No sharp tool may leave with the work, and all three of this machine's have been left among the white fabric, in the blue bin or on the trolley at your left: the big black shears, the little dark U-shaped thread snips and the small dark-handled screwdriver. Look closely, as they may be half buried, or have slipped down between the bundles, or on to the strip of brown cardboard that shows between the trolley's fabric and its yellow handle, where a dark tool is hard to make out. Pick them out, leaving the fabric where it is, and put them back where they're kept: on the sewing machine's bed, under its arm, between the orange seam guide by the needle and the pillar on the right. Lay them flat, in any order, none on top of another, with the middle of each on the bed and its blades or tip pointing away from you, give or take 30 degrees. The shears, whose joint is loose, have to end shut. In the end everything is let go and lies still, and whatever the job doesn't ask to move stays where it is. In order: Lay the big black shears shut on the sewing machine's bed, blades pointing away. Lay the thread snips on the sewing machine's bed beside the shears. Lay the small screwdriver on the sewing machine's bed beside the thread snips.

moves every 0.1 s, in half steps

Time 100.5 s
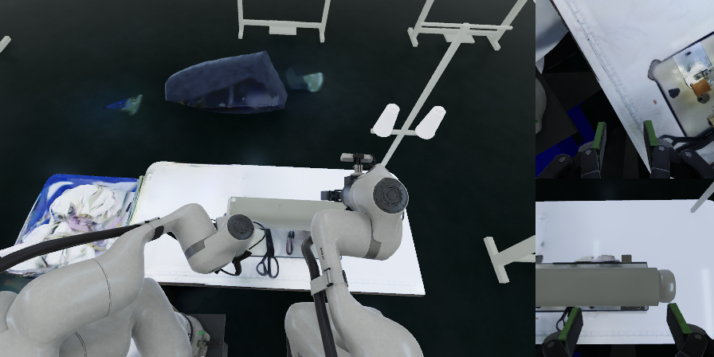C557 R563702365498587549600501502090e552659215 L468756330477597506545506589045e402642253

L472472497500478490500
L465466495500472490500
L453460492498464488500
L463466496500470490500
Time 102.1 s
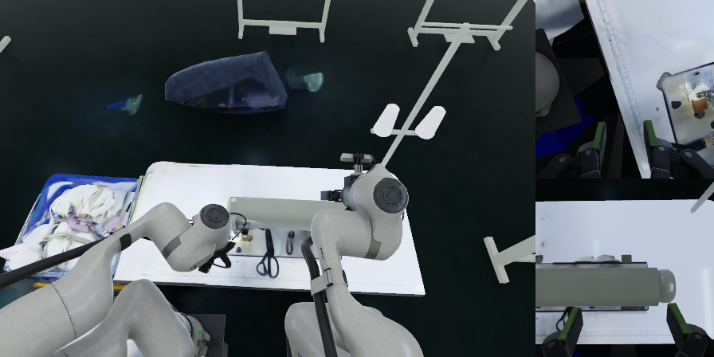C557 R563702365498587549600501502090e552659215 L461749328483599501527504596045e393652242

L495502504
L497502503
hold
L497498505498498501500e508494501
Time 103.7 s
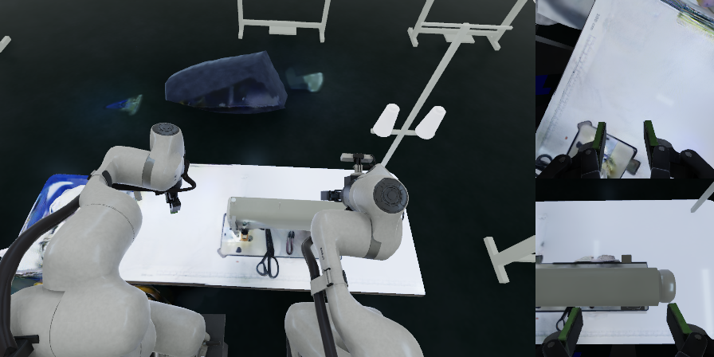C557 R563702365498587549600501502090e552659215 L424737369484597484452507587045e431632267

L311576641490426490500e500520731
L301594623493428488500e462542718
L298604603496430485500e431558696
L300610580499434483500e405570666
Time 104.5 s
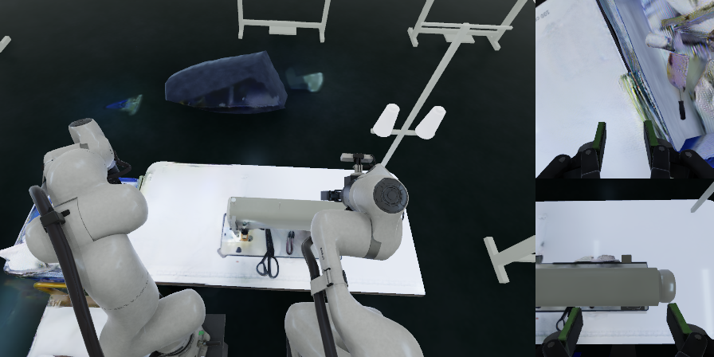C557 R563702365498587549600501502090e552659215 L363765389508596473409518538045e414646315

L433546525508474488500e440542530
L466522525508484491500e463524514
L490506523508490494500
L502496519508494494500
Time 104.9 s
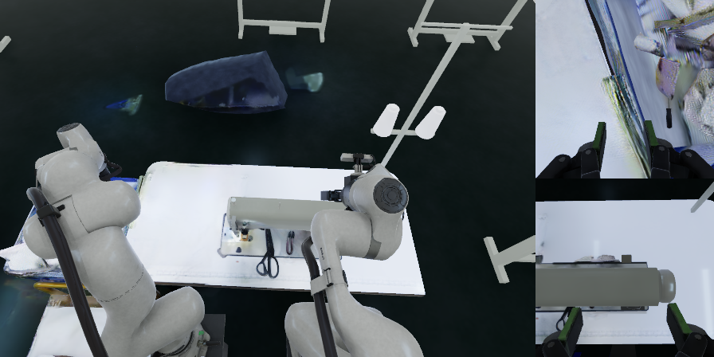C557 R563702365498587549600501502090e552659215 L356770390512596474407520531045e409651319

L506494513506494495500
L503494507506496495500
L502496506506496495500
L500498503506496495500
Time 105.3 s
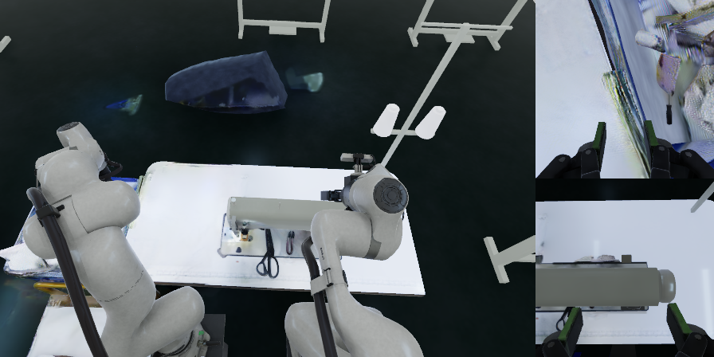C557 R563702365498587549600501502090e552659215 L357770392513596476407520530045e408651318

L498498501505498496500
hold
hold
hold
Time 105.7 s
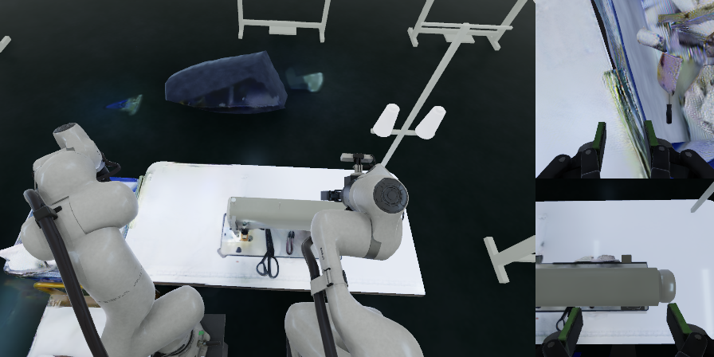C557 R563702365498587549600501502090e552659215 L356770392515596477407521529045e407651318

hold
L496506508e497506505
L482526525e484526525
L464558552e467560552
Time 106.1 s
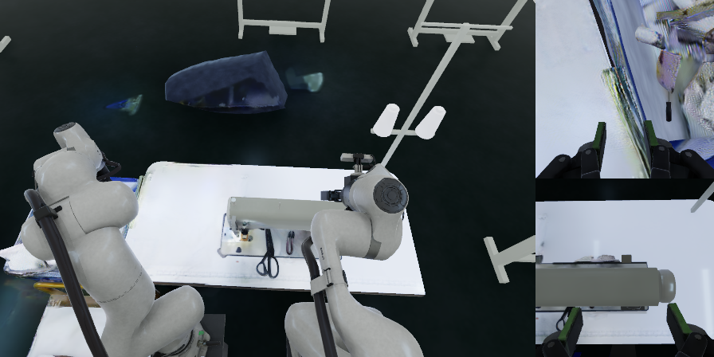C557 R563702365498587549600501502090e552659215 L356770393514596478407521530045e407653319

L446598577e449600580
L434638594e435638598
L431664596e432666603
L436670590e437676594
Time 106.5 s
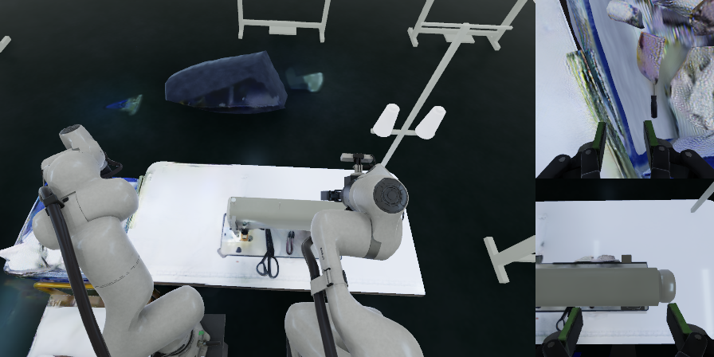C557 R563702365498587549600501502090e552659215 L349786403514597478407521530045e400666329

L445654575e449666577
L458616557e463632553
L470568539e478588533
L479532525
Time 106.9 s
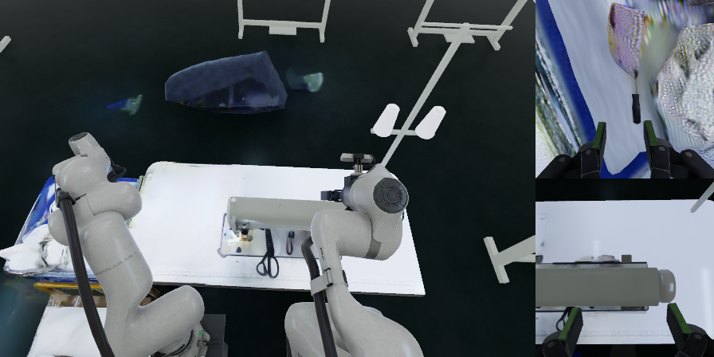C557 R563702365498587549600501502090e552659215 L344803410515596478407521530045e395682337

L487508516
L491502508
L496502501
L499506498
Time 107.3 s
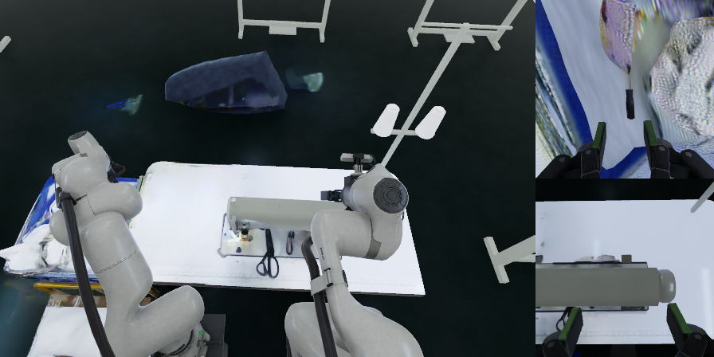C557 R563702365498587549600501502090e552659215 L343802412514597479407520530045e394684337

L500508497
L499508498
L499506498
hold
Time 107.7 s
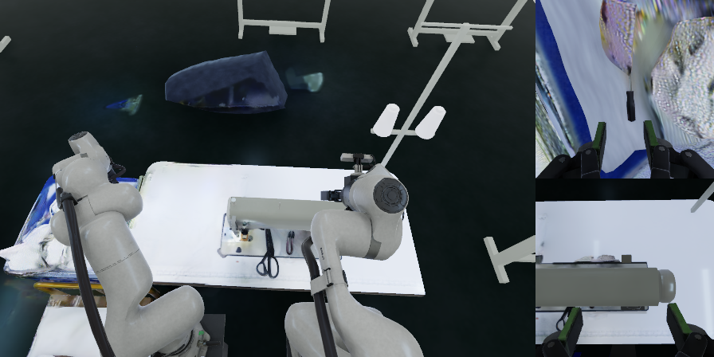C557 R563702365498587549600501502090e552659215 L343804412515596478407521530045e394685338

hold
hold
hold
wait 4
L501526502498498504494
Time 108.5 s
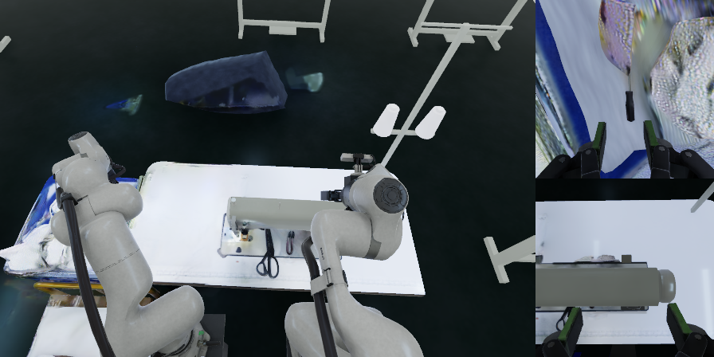C557 R563702365498587549600501502090e552659215 L343804412515596478407521530044e394686338

L502552506497498505494
L505576509496496508491
L501590514498496510495
L498588517499494511495
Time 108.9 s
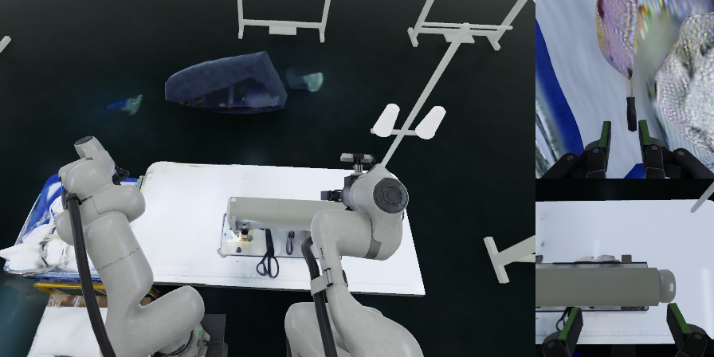C557 R563702365498587549600501502090e552659215 L344813411514596476407521529034e394691340

L496580514500494510500
L493562511500496510500
L491548508501496507500
L491536508501496507500
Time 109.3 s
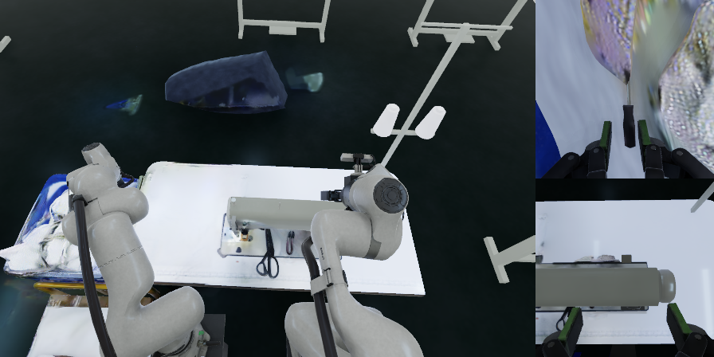C557 R563702365498587549600501502090e552659215 L345822411514596475407521529033e394697341

L491528508502496509500
L490520510502496509500
L492514509501496507500
L492512509501496507490
